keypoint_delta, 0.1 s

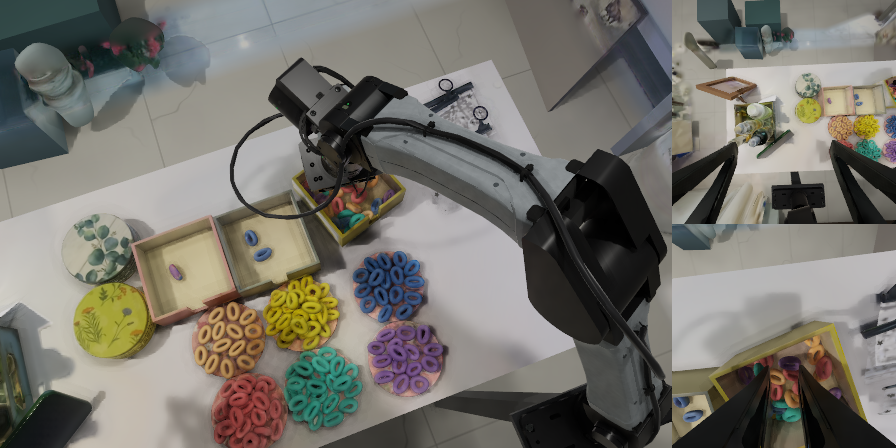R 0 710 299, -7 97 22, 97 1 26, 30. L -377 440 -1, -16 88 45, 95 1 32, 98. Camera 759, 0 96 29, 100 0 0

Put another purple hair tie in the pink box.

R503507502498501496508500496 L500500500504500502496500499
